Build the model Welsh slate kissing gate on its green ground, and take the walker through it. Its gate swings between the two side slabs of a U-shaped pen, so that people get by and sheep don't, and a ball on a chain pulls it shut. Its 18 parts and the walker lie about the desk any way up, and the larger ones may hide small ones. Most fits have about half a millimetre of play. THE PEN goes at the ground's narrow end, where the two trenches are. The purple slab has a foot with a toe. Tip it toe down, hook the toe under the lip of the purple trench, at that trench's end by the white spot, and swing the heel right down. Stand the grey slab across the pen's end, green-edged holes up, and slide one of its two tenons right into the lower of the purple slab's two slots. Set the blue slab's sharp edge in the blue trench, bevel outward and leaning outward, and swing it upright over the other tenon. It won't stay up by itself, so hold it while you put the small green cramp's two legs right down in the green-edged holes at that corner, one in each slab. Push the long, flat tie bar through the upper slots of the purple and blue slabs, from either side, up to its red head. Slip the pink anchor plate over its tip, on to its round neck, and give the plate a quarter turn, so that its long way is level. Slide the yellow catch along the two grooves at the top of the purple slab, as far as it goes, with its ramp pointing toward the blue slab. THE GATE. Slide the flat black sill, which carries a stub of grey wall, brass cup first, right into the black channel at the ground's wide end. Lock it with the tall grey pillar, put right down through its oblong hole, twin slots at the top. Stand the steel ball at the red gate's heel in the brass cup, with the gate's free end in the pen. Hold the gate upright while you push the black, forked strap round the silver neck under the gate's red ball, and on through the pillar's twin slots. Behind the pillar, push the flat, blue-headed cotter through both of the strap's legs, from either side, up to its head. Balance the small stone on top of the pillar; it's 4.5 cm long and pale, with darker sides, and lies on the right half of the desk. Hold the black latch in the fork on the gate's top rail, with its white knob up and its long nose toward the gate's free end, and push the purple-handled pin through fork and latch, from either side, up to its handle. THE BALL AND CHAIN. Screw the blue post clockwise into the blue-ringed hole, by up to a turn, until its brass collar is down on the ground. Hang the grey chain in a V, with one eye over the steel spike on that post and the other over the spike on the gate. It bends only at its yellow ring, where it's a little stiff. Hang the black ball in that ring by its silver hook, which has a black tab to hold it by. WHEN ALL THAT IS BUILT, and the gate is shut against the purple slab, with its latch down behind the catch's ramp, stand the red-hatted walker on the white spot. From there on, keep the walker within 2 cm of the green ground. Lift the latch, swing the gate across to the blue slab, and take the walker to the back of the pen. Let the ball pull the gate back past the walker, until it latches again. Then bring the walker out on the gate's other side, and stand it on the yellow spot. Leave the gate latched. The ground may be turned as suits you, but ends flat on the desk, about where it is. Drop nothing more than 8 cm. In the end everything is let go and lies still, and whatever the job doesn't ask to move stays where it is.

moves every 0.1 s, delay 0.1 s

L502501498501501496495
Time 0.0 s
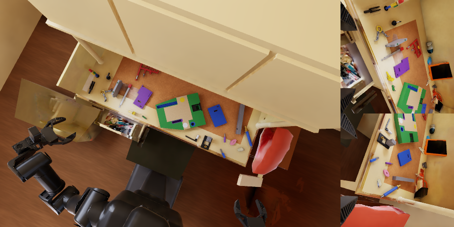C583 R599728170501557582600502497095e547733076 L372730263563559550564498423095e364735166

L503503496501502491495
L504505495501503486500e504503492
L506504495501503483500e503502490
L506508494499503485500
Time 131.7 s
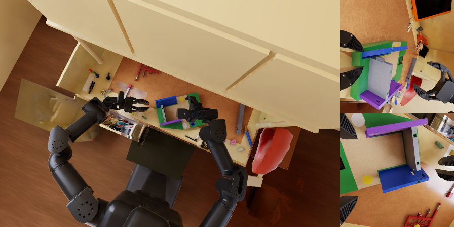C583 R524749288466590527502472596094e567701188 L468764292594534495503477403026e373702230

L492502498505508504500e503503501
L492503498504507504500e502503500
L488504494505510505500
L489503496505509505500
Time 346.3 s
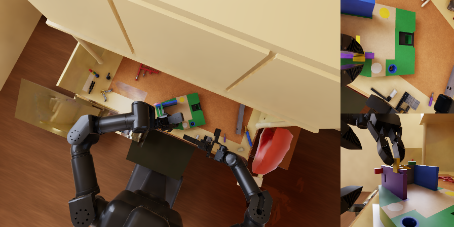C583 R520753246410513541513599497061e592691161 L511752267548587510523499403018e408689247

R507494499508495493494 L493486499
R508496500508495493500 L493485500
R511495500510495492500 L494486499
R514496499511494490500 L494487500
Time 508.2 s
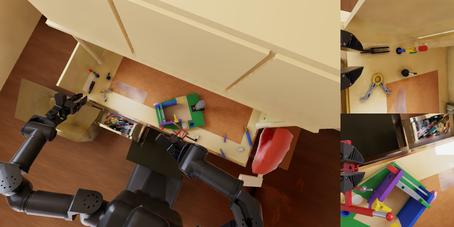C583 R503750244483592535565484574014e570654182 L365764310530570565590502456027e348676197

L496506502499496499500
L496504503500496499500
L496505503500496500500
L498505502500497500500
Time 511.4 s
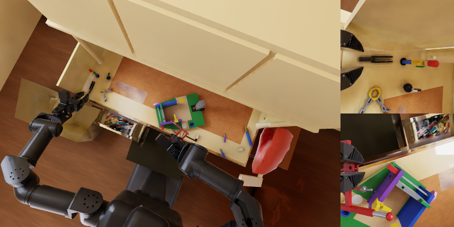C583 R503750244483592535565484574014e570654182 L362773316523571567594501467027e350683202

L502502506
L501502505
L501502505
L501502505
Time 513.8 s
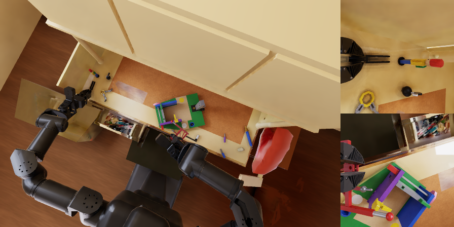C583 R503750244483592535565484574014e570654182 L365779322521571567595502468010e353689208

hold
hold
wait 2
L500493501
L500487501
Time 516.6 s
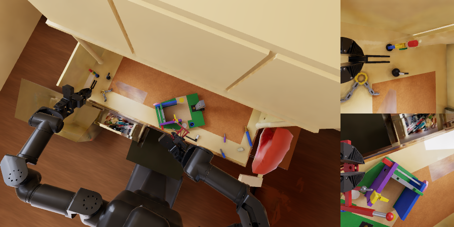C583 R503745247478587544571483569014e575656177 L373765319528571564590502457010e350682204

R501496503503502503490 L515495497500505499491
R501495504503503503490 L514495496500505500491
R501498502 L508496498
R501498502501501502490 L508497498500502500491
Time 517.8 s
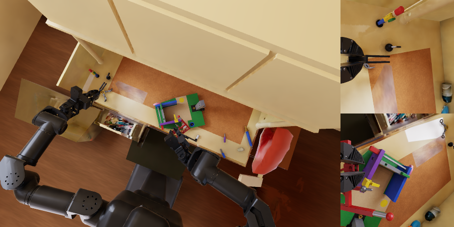C583 R506739254474578557579483559014e582659172 L389760315537571560584502446010e350681202

R502494507503502503490 L512496497500503500491
R503494508504502503490 L514495497500503500491
R503495508503502503490 L515495496500503500491
R503495508503502503490 L515495496
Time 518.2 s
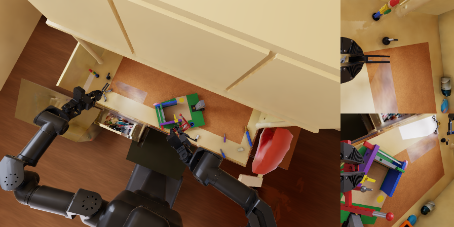C583 R507737257473575561581483556014e583661171 L394758314539571558582502443010e350680202

R503494509503503503490 L514495496500502500491
R503494509503503503490 L514495496500503499491
R503495507503502502490 L511496498
R504495508503502502490 L511496497500502500491
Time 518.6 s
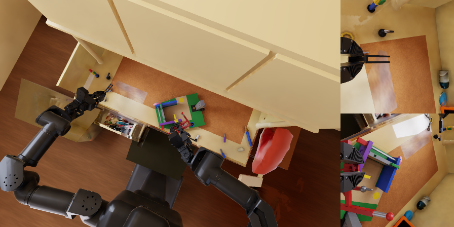C583 R507734260472571565583484553014e584662170 L399756312541571557580502440010e350680202

R503495509503502503490 L513495496500503500491
R504495510503503503490 L515495496
R505495510503503503490 L515496497500502500491
R504494510503503503490 L516496496500503500491
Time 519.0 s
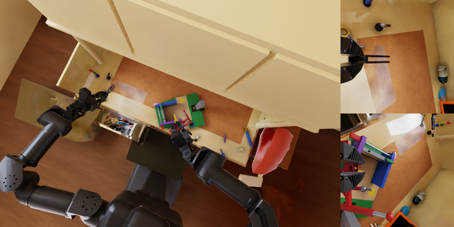C583 R509732264472567569585485550014e585663169 L404755311543571556578502438010e350680202

R504494510503503503490 L516495496
R504494510504502503490 L515495497501502500491
R505496508503502502490 L513496497500503500491
R504497508502502502490 L512496497
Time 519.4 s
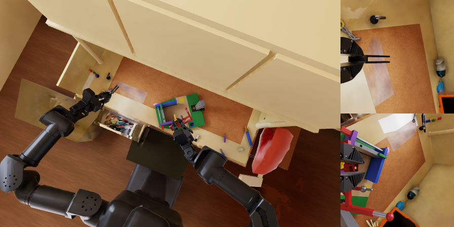C583 R510729267471562573587486547014e586665168 L409753309544571555576502435010e350680203

R504495509503503503490 L514495497500502499491
R504495510504503503490 L516495496501503499491
R504496509503503503490 L515496496
R504496509503503503490 L515495496500502500491
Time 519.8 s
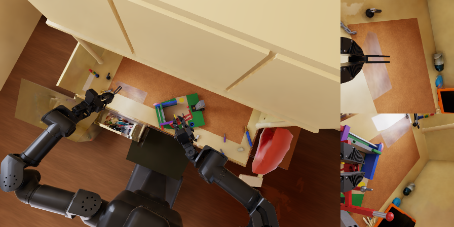C583 R511727271471558576589487543014e587667168 L414751308546571554575502433010e350680203

R505495510503503503490 L516495496500503500491
R505496509503502502490 L515495496
R505496508503502502490 L513496497500502500491
R504498507503502503490 L513496497
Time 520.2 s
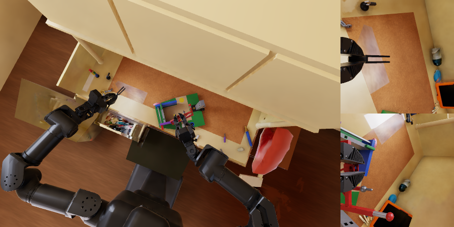C583 R512725274472554580591488540014e587668168 L420749306547571552573503431010e351681204

R504498508503503503490 L514495497500502499491
R504499508503503502490 L515495496500503499491
R503498508503503502490 L515495495
R503498508503503503490 L516495495500503500491
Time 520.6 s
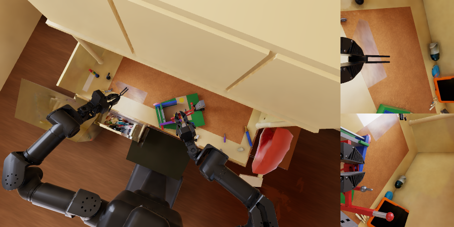C583 R513724277473549583593490536014e588671168 L425748305549571551571502430010e351682206

R502498508503502503490 L515495496500503500491
R503499507503502503490 L515495497
R503499506503502502490 L513496497500502500491
R503500505503502502490 L513495496
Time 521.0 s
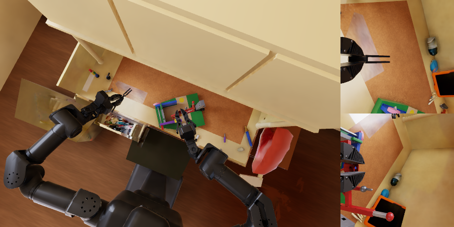C583 R514723280473544586594492533014e588673169 L430746303550571550569502428010e352683207

R503501506503503503490 L513495496500502500491
R504502506503503503490 L515495496500503499491
R503502506503502503490 L515495496
R503502505503502503490 L515495496500502500491
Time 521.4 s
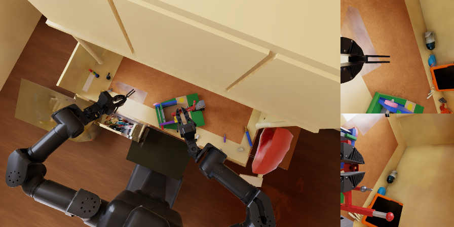C583 R515723282475539589595494530014e588676169 L435744302551571548567502426010e353684209

R503502505503503502490 L516494496500503500491
R503502505503503502490 L515494496
R501502504502502502490 L512495497500502500491
R502505503502502502490 L513496497
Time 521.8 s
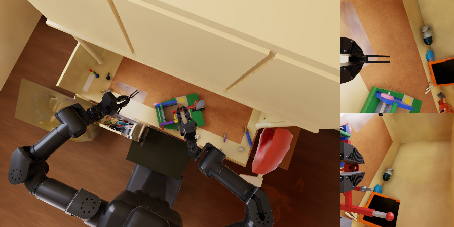C583 R516723284477534591596496526014e588679170 L441742300552571547565502424010e354685211

R502507503502501502490 L514495497500502499491
R502510502501502502490 L515495495500503499491
R502509503502502502490 L514495495
R501509502502501502490 L515495496500502500491
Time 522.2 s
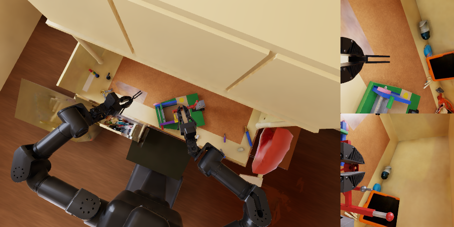C583 R517725286478530593597498524014e588682170 L446740299554571545563502422010e356686214

R503510502502502502490 L515494496501503500491
R502508502502502502490 L515494496
R501508502 L512495497500502500491e506511507
R502509502 L513496496e506512507
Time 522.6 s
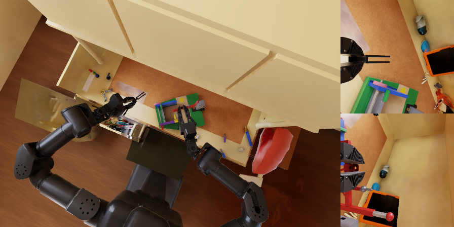C583 R517727286479527594598500522014e587686171 L451738298555571544560503420010e358688216

R502510501 L513497496499502499491
R502513500 L514497495499503500491
R502512500 L514495497500503500491
R502512501500500500490 L514494497
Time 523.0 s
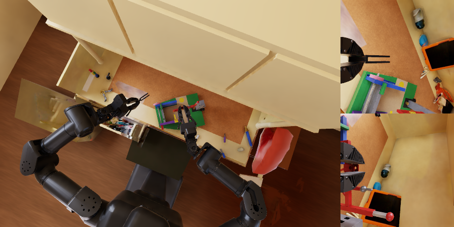C583 R518731287479526594598500521014e587688171 L456737296556571542558502418010e361692219

R502512501 L514495496500502499491
R501513500 L515494496
R501511500 L512495497500502500491
R501510500 L512495497501502500491
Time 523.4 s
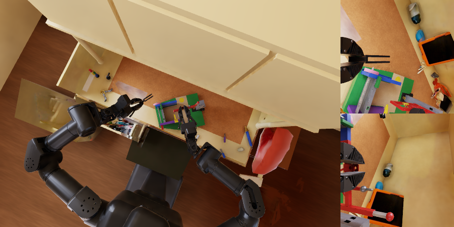C583 R519735287479526594598500521014e587690171 L462735294558571540555502417010e363693222

R502510501 L513495497501502500491
R502512501 L515495495500503500491
R502512500e499511499 L515495496500503499491
R502512500 L514495497500502499491
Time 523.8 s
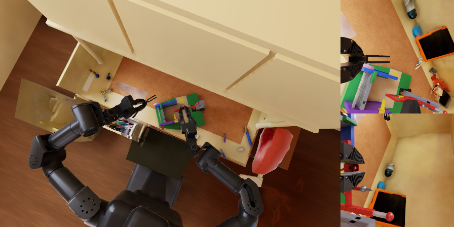C583 R520739287479526594598500522014e586692171 L467732293559571539553503415010e367695225

R503511500 L513496496499502500491
R504511501 L514495495499503500491
R502510500 L512496497
R501509500 L512496497500502500491
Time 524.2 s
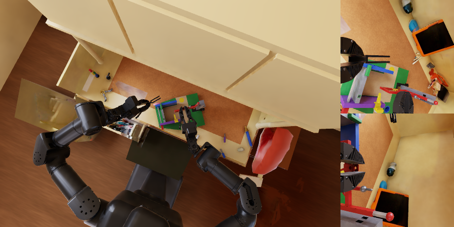C583 R521742288479526594598500521014e586695171 L472730291560571537550502413010e370696228

R500507500 L513496496500503500491
R501507500 L514495496
R501507500 L514496496500503500491
R501507500 L514496496500503500491
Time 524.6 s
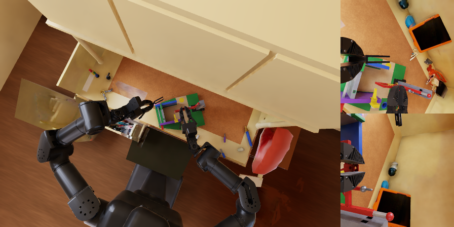C583 R521745288479526594598500521014e586696171 L477729290561571535547503412010e374697231

R501507500 L514496496500503500491
R500508500 L514496496
R500507500 L512496497500502500491
R500504500 L512496496500503500491
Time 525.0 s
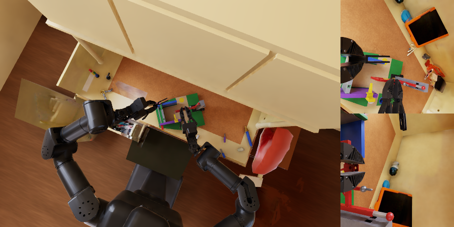C583 R522747288479526594598500521014e585698171 L482727288563571533544503410010e378697234

L513496496500504500491
L514496496500504500491
L514496496500503500491
L514497496499503500491e508492506
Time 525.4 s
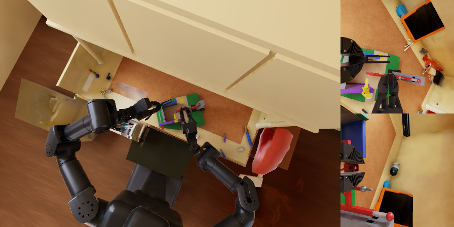C583 R522748288479526594598500521014e585698171 L487725287564571530539503408010e382696237

L514497496499503500491e507491506
L514496497500503500491
L513496496500503500491
L512498497500504500491
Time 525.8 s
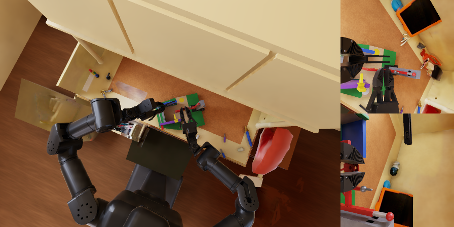C583 R522748288479526594598500521014e585698171 L493723285565571527536503407010e385694239

L512498497500504500491
L511499497500504500491
L510499497500504500491e504492503
L509500498e503491503
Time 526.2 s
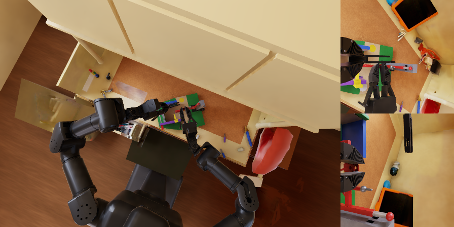C583 R522748288479526594598500521014e585698171 L497722284567571523530503405010e388694241

L508499499500502500491
L508499499500503500491
L508499498500503500491
L507500498
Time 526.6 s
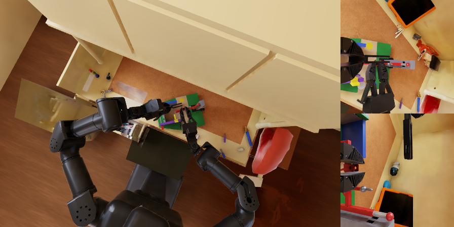C583 R522748288479526594598500521014e585698171 L500722284567571521527503404010e390691242

L506500498500502500491
L505500499
L505500500
L505501499500501500491e501494501
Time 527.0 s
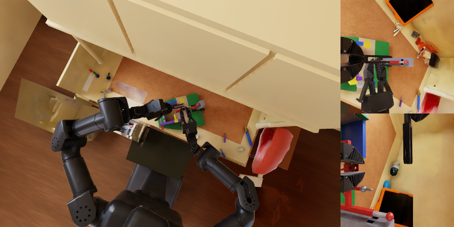C583 R522748288479526594598500521014e585698171 L502722283568571519525503403010e391691242

L505502499e501494501
L503502500
L503502500
L504501500
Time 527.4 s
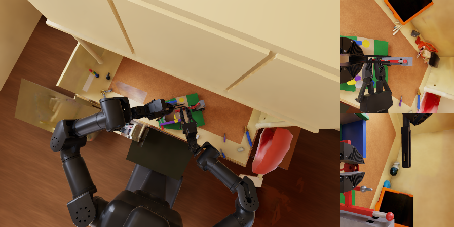C583 R522748288479526594598500521014e585698171 L504722283568571519524503403010e392690242

L504501500500501500491
L503501500
L503502499
L504502499
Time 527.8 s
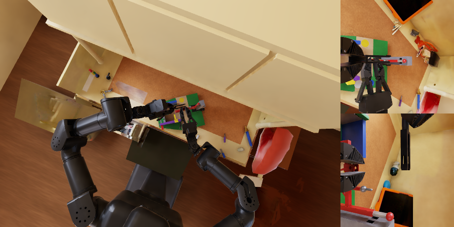C583 R522748288479526594598500521014e585698171 L505722283568571519523503403010e393690243

L504502499499501500491
L504502499
L503502500
L503501500
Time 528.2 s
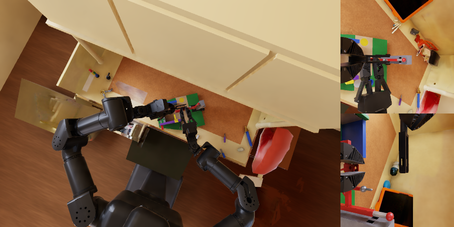C583 R522748288479526594598500521014e585698171 L506723283568571518523503403010e393690243

L503501500
L502501500
hold
hold
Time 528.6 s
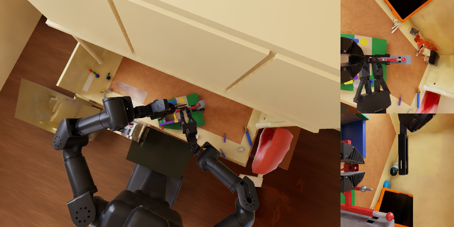C583 R522748288479526594598500521014e585698171 L506723283568571518523503403010e394690243

hold
R500502500
R500503501
R500504501500501500490
R500502501
R500502500
R500502501
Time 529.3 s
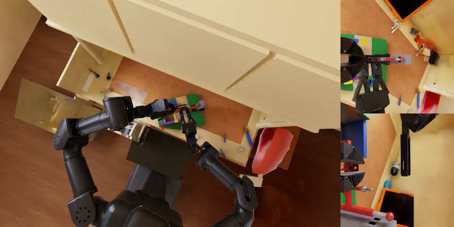C583 R521749288480526594598500521014e584699171 L506723283568571518522503403010e394690243

R500503500
R500503500
R501504500
R501502500
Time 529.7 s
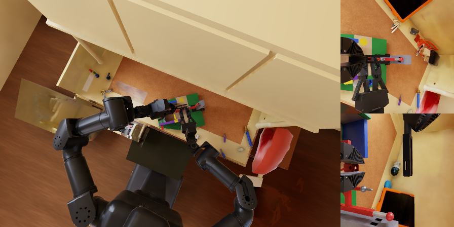C583 R521750288480526594598500521014e584699172 L506723283568571518522503403010e394690243

R501502500
R500502500
R500503500
R500503500
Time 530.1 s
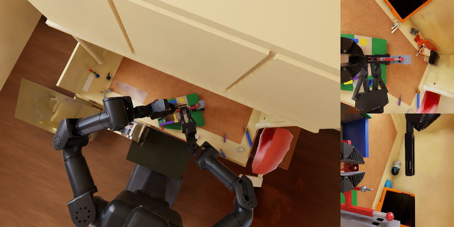C583 R521751288480526594598500521014e584700172 L506723283568571518522503403010e394690243

R500504500
R500502500
hold
hold
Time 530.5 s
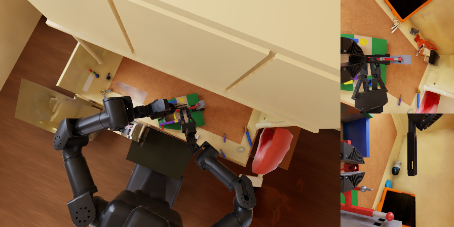C583 R522751288480526595598500521014e584700172 L506723283568571518522503403010e394690243

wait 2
L504504501
L509509502
L510512501
L509512501
L506508501
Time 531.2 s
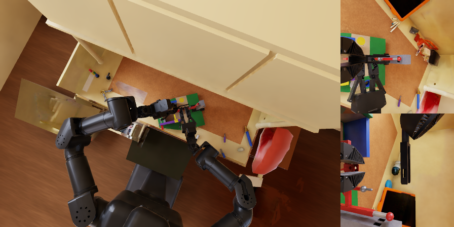C583 R522751288480526595598500521014e584700172 L510726284568571518522503403010e397691244

L506508501499501500491
L507508502
L507509501
L506508501
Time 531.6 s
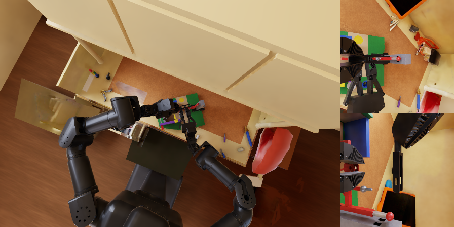C583 R522751288480526595598500521014e584700172 L513729284569571517521502402010e399692245

L505508502
L505507501499499501491
L505506500
L504505500
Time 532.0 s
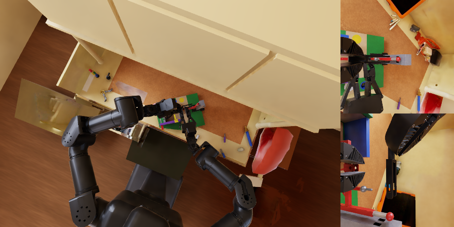C583 R521751288480526595598500521014e584700172 L515732285568571517522502402010e401693245

L503506501
L502504501
L502503501
L503503501
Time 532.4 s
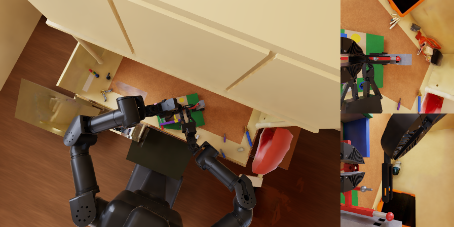C583 R521751288480526595598500521014e584700172 L516733285568572517522502403010e403694245

L503504500
L502504500
L502504500
L502503500
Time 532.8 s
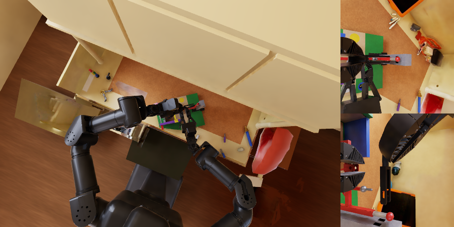C583 R521751288480526595598500521014e584700172 L518734286568572517522502403010e404694245

L502503500499500500491
L502503501
L502504501
L502504500
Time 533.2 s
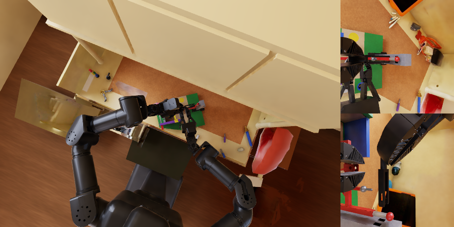C583 R521751288480526594598500521014e584700172 L519735286568572516522501403010e404695246

L502504500
L502503500
L502503500
L502503500
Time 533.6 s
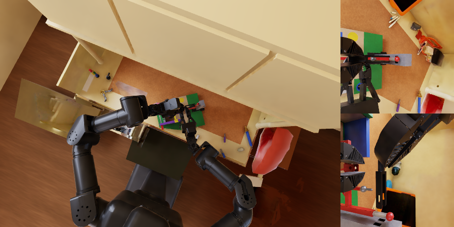C583 R521751288480526594598500521014e584700172 L520736286568572516522501402010e405695246

L501502500
hold
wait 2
L499501500499500500491
L499502500498500500491
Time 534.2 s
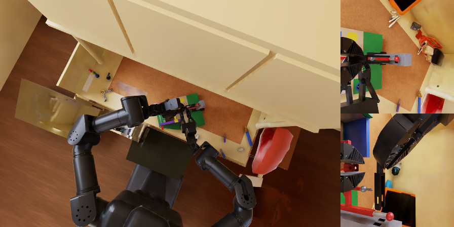C583 R521751288480526594598500521014e584700172 L520737286568572516522501402010e406695246

L501501500
L503501500
L504500500
L503500501
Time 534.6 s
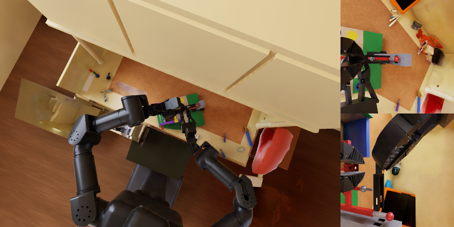C583 R521751288480526594598500521014e584700172 L521737286568572515522499403010e407696246

L503499501
L503499501
L503498501
L503498501
